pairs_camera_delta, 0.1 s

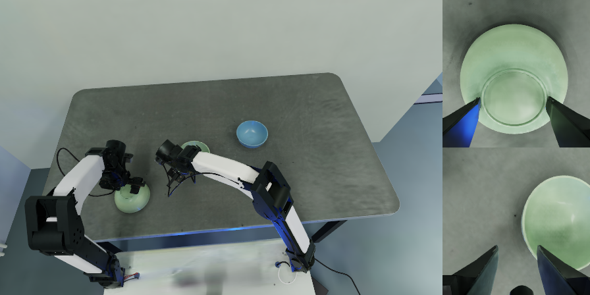R -139 74 956, -17 13 98, 61 -77 21, 34. L -344 156 952, 0 53 85, 99 14 -9, 62. Camera 948, -1 -54 -84

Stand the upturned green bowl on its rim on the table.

R: position x=+0 y=+0 z=+0 grip=-1 | L: grip=-12
